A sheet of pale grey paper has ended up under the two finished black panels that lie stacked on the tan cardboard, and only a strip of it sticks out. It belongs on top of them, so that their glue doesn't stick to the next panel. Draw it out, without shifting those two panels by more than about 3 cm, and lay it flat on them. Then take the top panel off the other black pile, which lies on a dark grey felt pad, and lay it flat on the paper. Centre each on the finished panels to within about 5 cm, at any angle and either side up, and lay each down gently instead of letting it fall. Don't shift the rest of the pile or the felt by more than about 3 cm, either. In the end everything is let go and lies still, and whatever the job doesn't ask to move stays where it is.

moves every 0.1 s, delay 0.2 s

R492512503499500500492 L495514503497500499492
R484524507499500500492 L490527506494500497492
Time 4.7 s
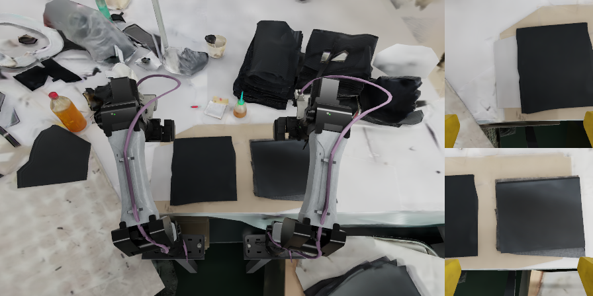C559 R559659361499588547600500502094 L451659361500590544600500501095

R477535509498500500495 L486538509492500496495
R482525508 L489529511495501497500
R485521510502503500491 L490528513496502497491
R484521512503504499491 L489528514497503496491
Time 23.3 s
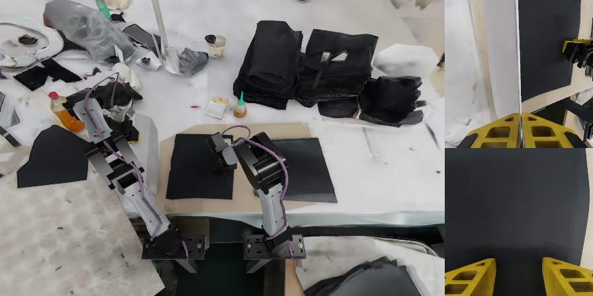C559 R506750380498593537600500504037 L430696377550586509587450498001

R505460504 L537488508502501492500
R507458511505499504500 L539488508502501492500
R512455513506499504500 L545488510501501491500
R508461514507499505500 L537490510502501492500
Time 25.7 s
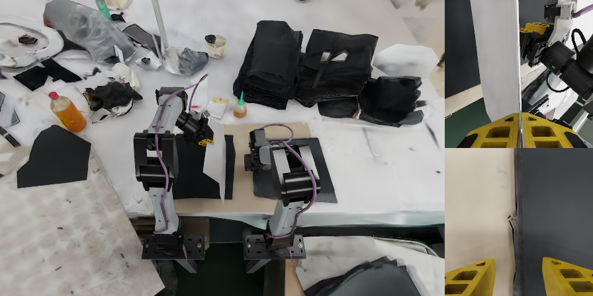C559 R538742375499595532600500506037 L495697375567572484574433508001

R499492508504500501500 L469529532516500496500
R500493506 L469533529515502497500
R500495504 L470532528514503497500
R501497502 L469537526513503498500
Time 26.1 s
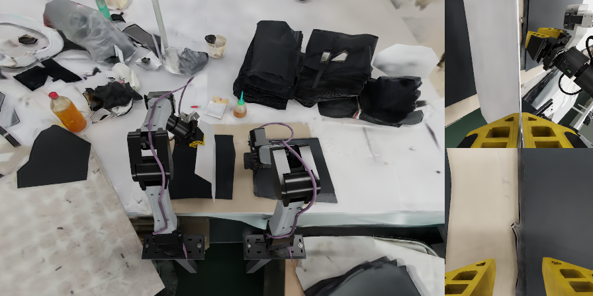C559 R538741377497594535600501507037 L485702377569571488572431509001

L469540524513503499500
L471538524514503500500
L471544523514503500500
L472550523514503501500
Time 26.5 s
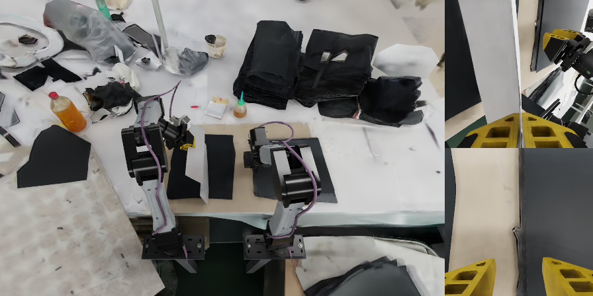C559 R538740378497593536600501507037 L476709378572569488570429510001

L474551522513503502500
L476555522514502503500
L477558522514502503500
L481550522514502503500
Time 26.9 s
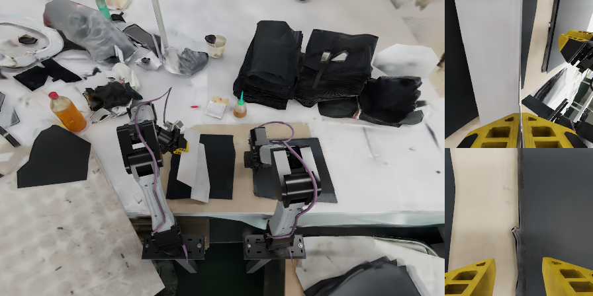C559 R538740378497593536600501507037 L470717378573567488568428510001

L483552522514502503500
L484554522514502504500
L483557522514501505514
L481560522514501506509
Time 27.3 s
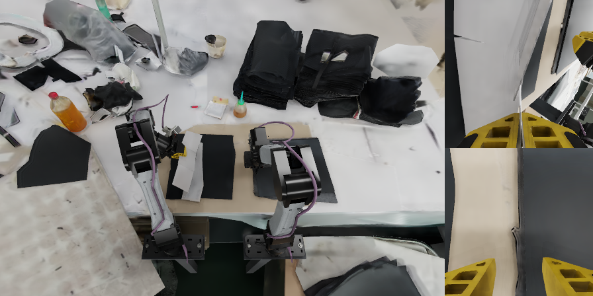C559 R538740378497593536600501507037 L468726378575565487566426509001

L484552520513501506518
L487544521514501505511
L482538521514501504514
L477535519513501504507
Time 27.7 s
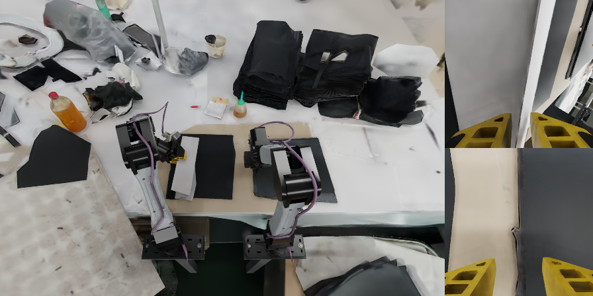C559 R538740378497593536600501507037 L465737379573567488568427508021

L467530518512501504500
L460524520513501504500
L458512510512502509508
L460504498511502513508
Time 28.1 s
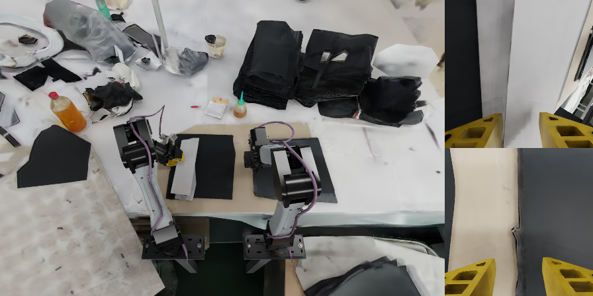C559 R538740378497593536600501507037 L459741380573568490568427507027

L466500491509503515505
L474498485511504520506
L479501481513504525506
L484507487513503523500
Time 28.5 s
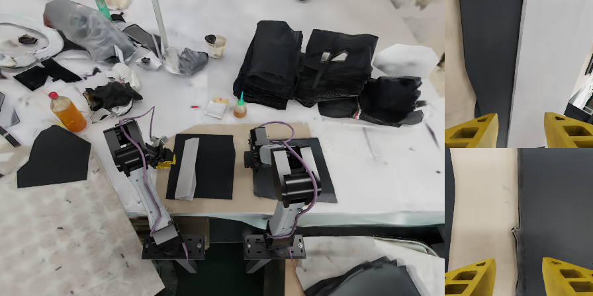C559 R538740378497593536600501507037 L451738373567573488574433508038

L483515491514502524505
L482520496515502525505
L485521493514501524500
L483517507515501520500
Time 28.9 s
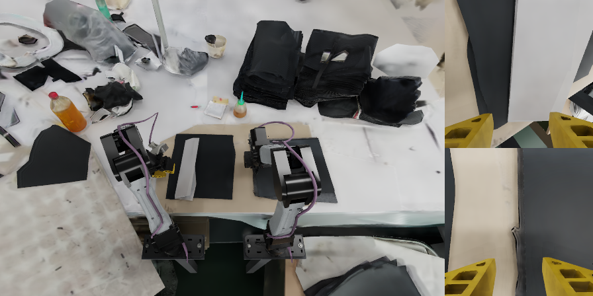C559 R538740378497593536600501507037 L451736360556581486583444506044

L482515515516501518505
L483516516516501517505
L486515512515501516500
L487512514514501515500
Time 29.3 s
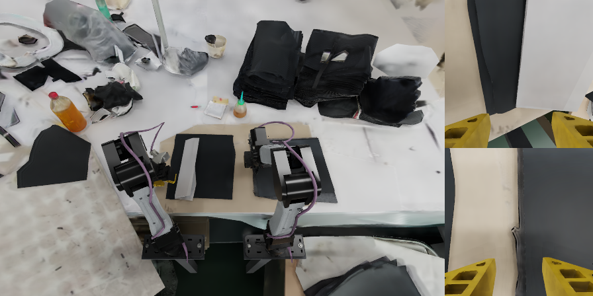C559 R538740378497593536600501507037 L451738351544589485590456504049

L485511519515501514500
L485511520514500513500
L486511519514500512500
L487511519514500511500
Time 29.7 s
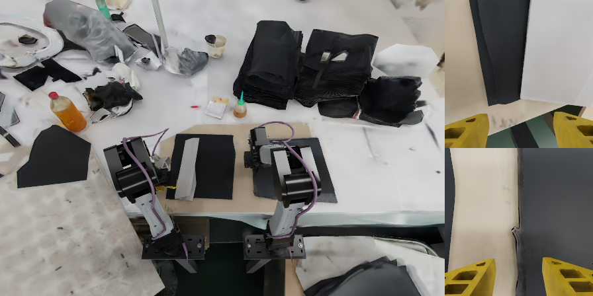C559 R538740378497593536600501507037 L451739347537592485593463503049

L488510519514501511500
L487510522514501510500
L487509525514501509500
L487509527514500508500
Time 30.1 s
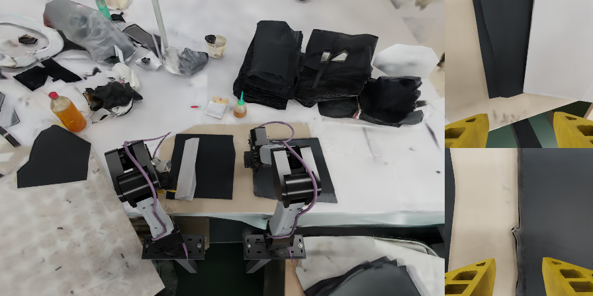C559 R538740378497593536600501507037 L451739344533593485594467502049

L487509527513500507500
L488508527513500507500
L488508528513500507500
L489507526513500506500
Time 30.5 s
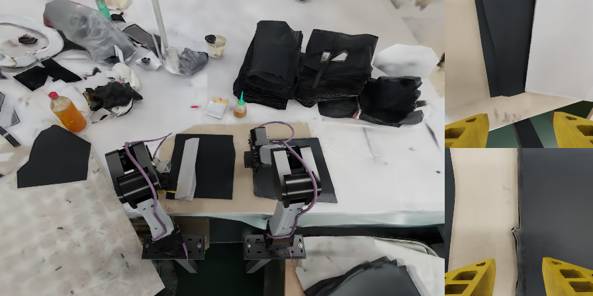C559 R538740378497593536600501507037 L451740344532594486595468502049

L489506524512500506500
L490505521510500505500
L492503519509500504500
L494502515507500503500
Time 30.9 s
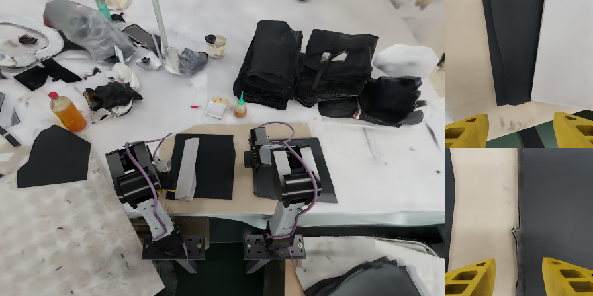C559 R538740378497593536600501507037 L450741347529595491596471501049

L496501511505500502500
L497500507503500501500
L499500503
hold
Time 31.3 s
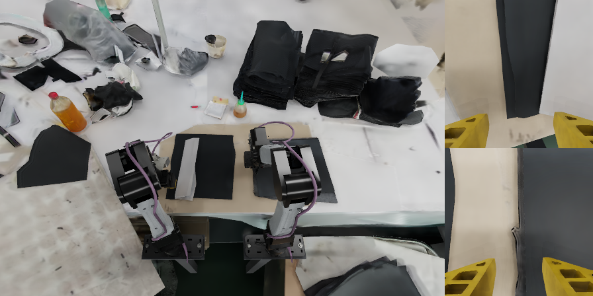C559 R538740378497593536600501507037 L448742350526596496596473499049

hold
hold
hold
L499509500500500495485
L498519500500499491485
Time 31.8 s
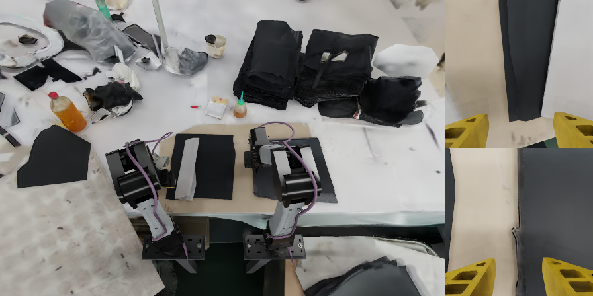C559 R538740378497593536600501507037 L448742351526596497597474499049

L501524500500499491489
L504525501500499492500
L511516503501500495500
L515510502501500496500
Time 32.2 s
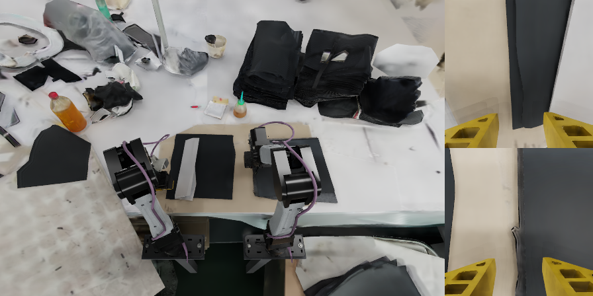C559 R538740378497593536600501507037 L447747350530595496595470501033

L519508498500500496500
L521506497499500496500
L520504498499499496500
L519502499500498497500
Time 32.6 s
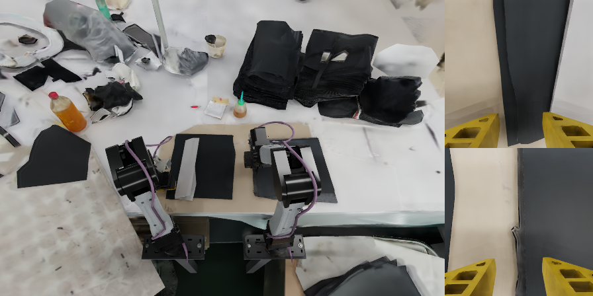C559 R538740378497593536600501507037 L450748351531595497595469499033

L514502500500498497500
L511502499500498496500
L503501499500498496500
L498500499500499496500
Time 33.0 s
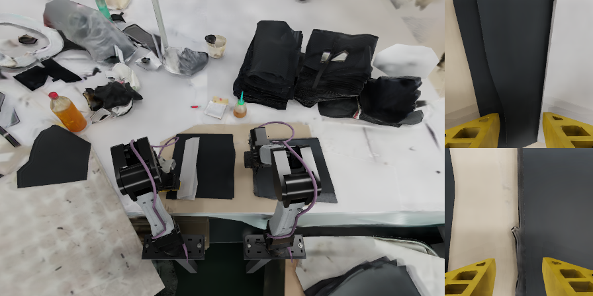C559 R538740378497593536600501507037 L454749351531595497595469499033

L487490499500499496500
L476479499500500495500
L465465504500500494508
L461454507500502493508
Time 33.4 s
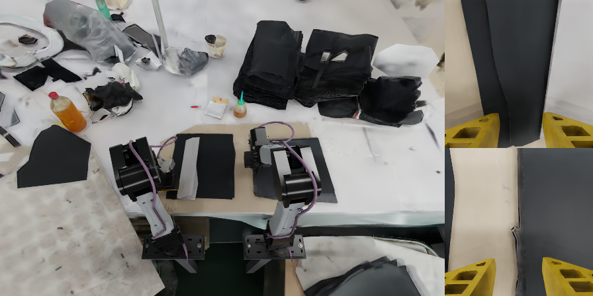C559 R538740378497593536600501507037 L450747351532595498595468501033

L465459510499503493507
L472468509497504492500
L478479508495504491500
L489492500493503490500
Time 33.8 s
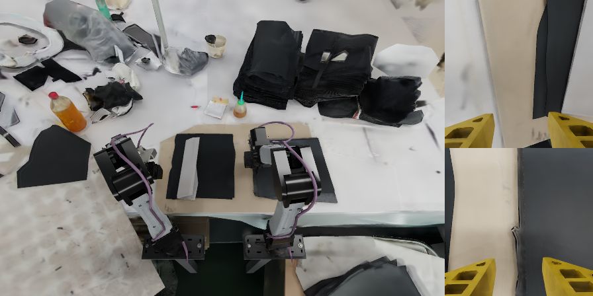C559 R538740378497593536600501507037 L436735358532595503595468501041

L487495502493502490500
L484493505494502491500
L477490513496501492500
L482493509497501493500
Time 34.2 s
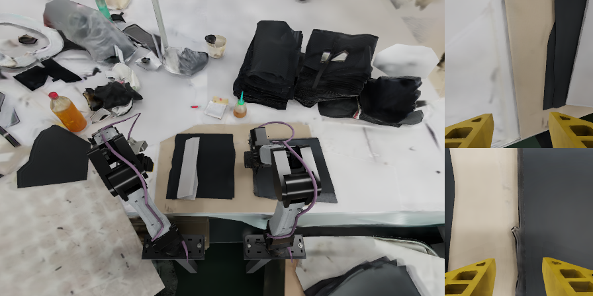C559 R538740378497593536600501507037 L428729362535594500594465499042

L487495505496501492500
L491497502495501491500
L491498503495501492500
L492500502496500492500
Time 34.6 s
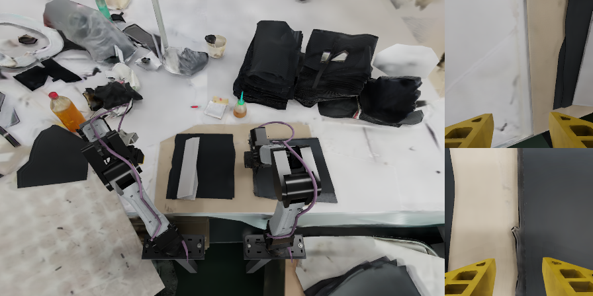C559 R538740378497593536600501507037 L419725369535593501593465499042

L495501500496500492500
L497502499496500492500
L498503499496500493500
L499503499497500493500
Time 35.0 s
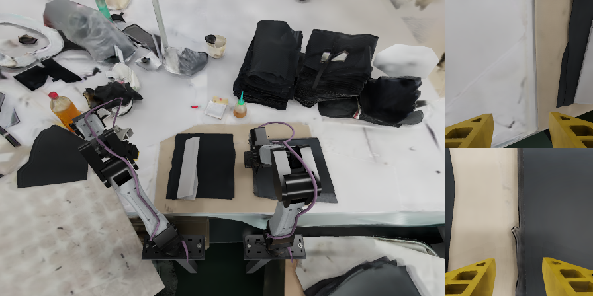C559 R538740378497593536600501507037 L415723371536593500593464499042

L498504499497500493500
L497504499497500493500
L498506498497499493500
L501507497497499493500
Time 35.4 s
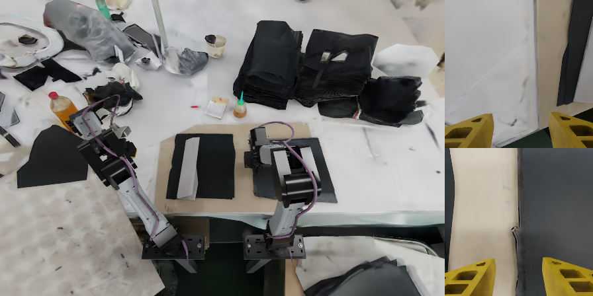C559 R538740378497593536600501507037 L413722373537593499593463498042

L504507495497499494500
L504508496498500494500
L503508497498500494500
L504508497498500494500
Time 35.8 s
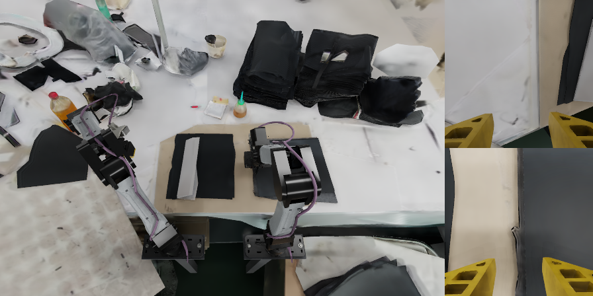C559 R538740378497593536600501507037 L412721373538593499593462499042

L503507497498499495500
L502504498499499497500
hold
hold
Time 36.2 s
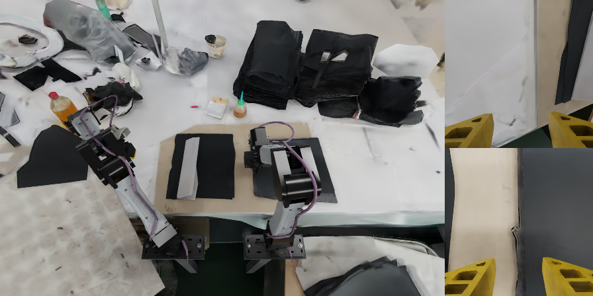C559 R538740378497593536600501507037 L413723372542591497591458500042

hold
hold
hold
R486494499496499506500
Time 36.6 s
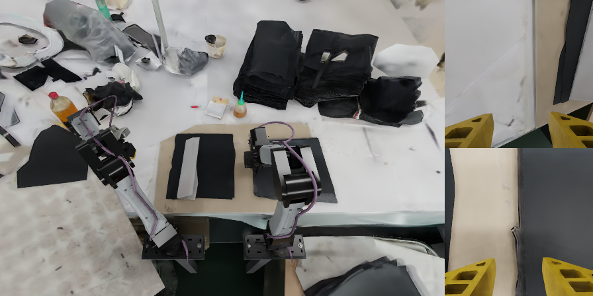C559 R538740378497593536600501507037 L413723372543590497590457500042

R472487499493498513500
R461481500490498519500
R454477501489498523500
R450480497487498524500
R448485492485497525500
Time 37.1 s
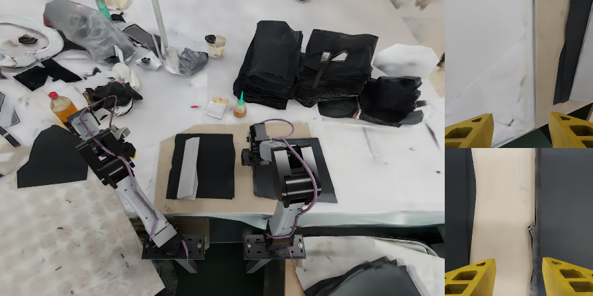C559 R531735379484594531599514508037 L413723372543590497590457500042

R446492490484498525505
R445498489484498524505
R457501490487499518500
R456503493488500517500
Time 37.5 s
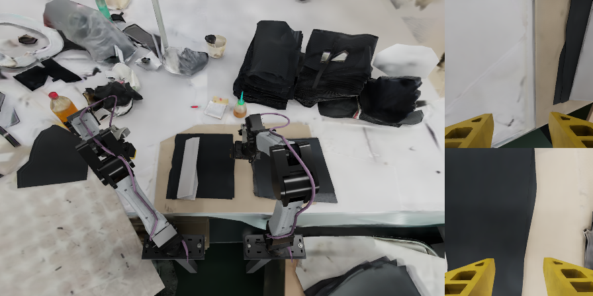C559 R517730378463591520593536508041 L413723372543590497590457500042

R454503496490501518500
R455504499491501517500
R451506500492501517507
R452505503493502517507
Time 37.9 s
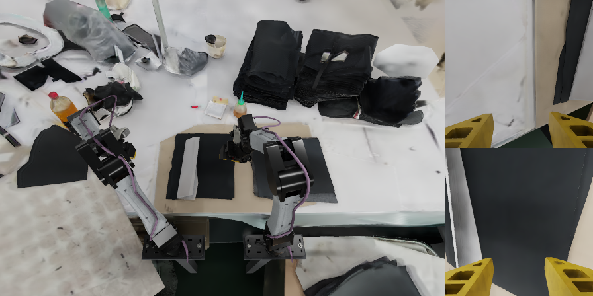C559 R507731376451587512587548504041 L413723372543590497590457500042

R453505504494502517500
R464502504496501513500
R469501505497501512500
R472501505497501511500
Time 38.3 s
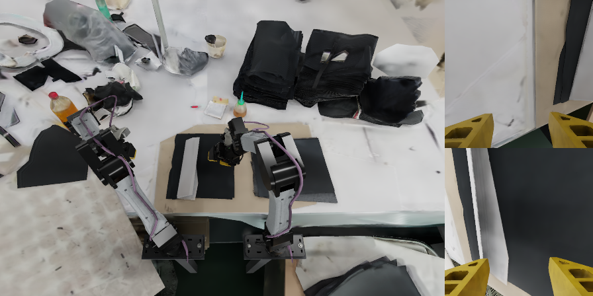C559 R494733375439579507579561499048 L413723372543590497590457500042

R472503504497500510500
R474504503497500509500
R477503503497500508500
R479502504498500507500
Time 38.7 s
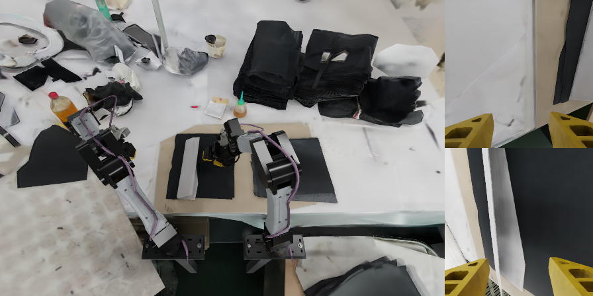C559 R489734375434575506575566496048 L413723372543590497590457500042

R480502503498500507500
R480502503498499506500
R480503502498499506500
R483503502498499505500
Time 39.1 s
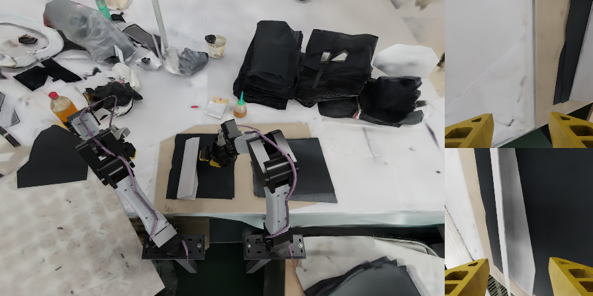C559 R486734375431572506572569495048 L413723372543590497590457500042

R487502502498499505500
R489502502499499504500
R491502502499499503500
R491502502
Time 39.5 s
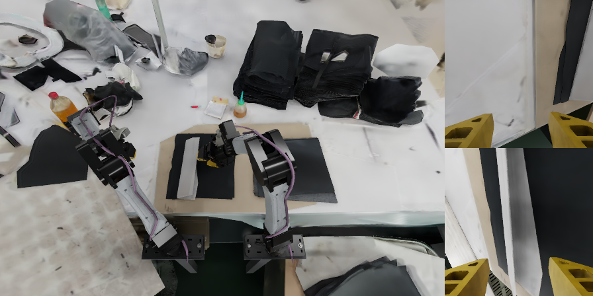C559 R483734375429570505570571494048 L413723372543590497590457500042

R492503501
R493502500
R495501499
R497499500
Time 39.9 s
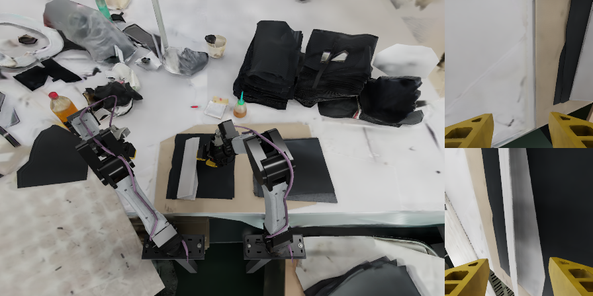C559 R482735376428569504569572494048 L413723372543590498590457500042

hold
hold
hold
hold
